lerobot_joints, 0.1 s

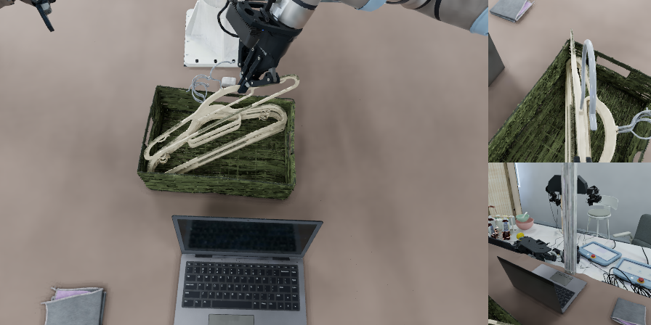R joints 38 -106 138 -35 76 -322, 444 -331 425, 77 43 -47, 48 -88 0, 88. L joints -34 -127 -113 -99 -110 -11, 420 35 273, 19 -40 -89, -91 -42 0, 5. Camera 855 -11 824, -42 7 -91, 5 100 5
{"right_j1.pos": 37.5, "right_j2.pos": -106.0, "right_j3.pos": 138.4, "right_j4.pos": -34.7, "right_j5.pos": 75.6, "right_j6.pos": -322.0, "right_grip.pos": 100, "left_j1.pos": -33.6, "left_j2.pos": -127.3, "left_j3.pos": -113.4, "left_j4.pos": -98.7, "left_j5.pos": -109.8, "left_j6.pos": -10.8, "left_grip.pos": 6}

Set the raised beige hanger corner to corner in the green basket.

{"right_j1.pos": 37.5, "right_j2.pos": -106.0, "right_j3.pos": 138.4, "right_j4.pos": -34.7, "right_j5.pos": 75.6, "right_j6.pos": -322.0, "right_grip.pos": 100, "left_j1.pos": -32.8, "left_j2.pos": -128.2, "left_j3.pos": -108.3, "left_j4.pos": -101.8, "left_j5.pos": -110.2, "left_j6.pos": -9.7, "left_grip.pos": 0}
